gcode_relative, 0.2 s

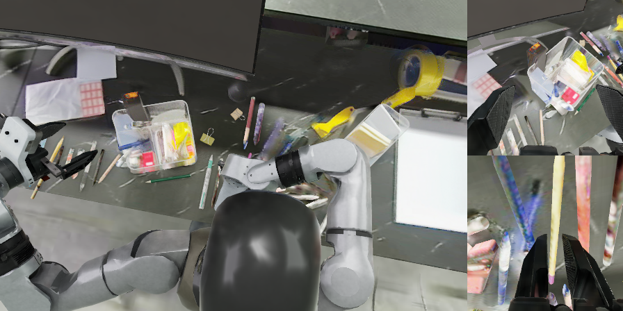R 168 40 12, 3 -1 -100, 20 98 -1, 14. L 160 347 221, 71 -41 -57, -47 -88 6, 82. Camera 64 39 748, 22 4 -98, 18 -98 0

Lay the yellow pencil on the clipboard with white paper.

T1 G91 G1 X0.4 Y-0.2 Z0.0 A-0.5 B0.0 C0.5 S0.0
